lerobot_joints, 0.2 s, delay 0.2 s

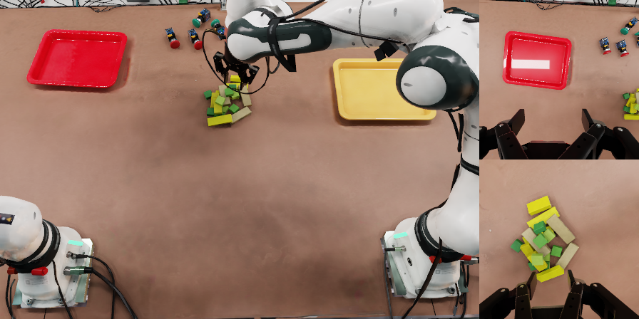R joints 29 36 19 -87 -3 124 72, 480 -1 143, -10 11 -99, -43 -90 -5, 52. L joints -8 3 3 -96 0 104 -7, 602 482 400, 8 -3 -100, 4 -100 3, 88. Camera -179 -14 1016, 41 0 -91, -2 -100 -1
{"right_j1.pos": 29.1, "right_j2.pos": 36.3, "right_j3.pos": 18.9, "right_j4.pos": -86.9, "right_j5.pos": -2.7, "right_j6.pos": 123.7, "right_j7.pos": 71.9, "right_grip.pos": 60, "left_j1.pos": -7.8, "left_j2.pos": 2.6, "left_j3.pos": 2.8, "left_j4.pos": -96.2, "left_j5.pos": -0.3, "left_j6.pos": 104.3, "left_j7.pos": -6.7, "left_grip.pos": 100}

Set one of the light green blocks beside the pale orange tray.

{"right_j1.pos": 32.2, "right_j2.pos": 41.4, "right_j3.pos": 17.7, "right_j4.pos": -80.5, "right_j5.pos": -4.5, "right_j6.pos": 123.8, "right_j7.pos": 74.9, "right_grip.pos": 60, "left_j1.pos": -7.8, "left_j2.pos": 2.6, "left_j3.pos": 2.8, "left_j4.pos": -96.2, "left_j5.pos": -0.3, "left_j6.pos": 104.3, "left_j7.pos": -6.7, "left_grip.pos": 100}
